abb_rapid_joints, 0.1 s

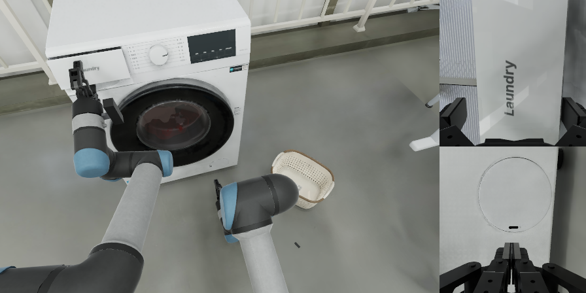R joints -181 -18 96 -74 90 -90, 728 -126 104, 100 -2 -7, -7 0 -100, 1. L joints -195 -56 82 -218 -77 93, 826 229 799, 98 -2 20, 20 0 -98, 85. Camera 155 31 1273, 55 -17 -82, -29 -96 0
T_ROB_R: MoveAbsJ [-180.9,-18.3,96.1,-73.8,90.1,-90.1], vmax, fine, tool0;
T_ROB_R: g_MoveTo 1.2;
T_ROB_L: MoveAbsJ [-194.7,-56.3,82.0,-217.6,-76.9,92.9], vmax, fine, tool0;
T_ROB_L: g_MoveTo 84.9;

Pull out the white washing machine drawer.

T_ROB_R: g_MoveTo 0.0;
T_ROB_L: MoveAbsJ [-196.1,-62.4,91.6,-221.5,-75.6,93.3], vmax, fine, tool0;
T_ROB_L: g_MoveTo 85.0;
